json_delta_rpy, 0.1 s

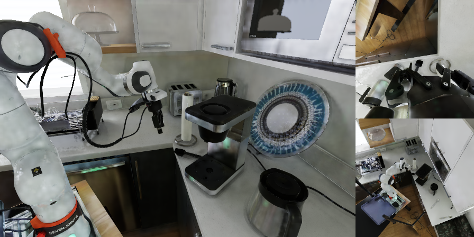R 501 60 154, 9 -21 -97, 71 70 -8, 80. Camera 26 -571 601, 61 66 -44, 72 -69 -2

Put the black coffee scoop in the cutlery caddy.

{"arm": {"position": {"x": 6.9, "y": -6.6, "z": -8.9}, "rotation": {"roll": -0.5, "pitch": -1.6, "yaw": -2.0}, "grip": 0.86}}
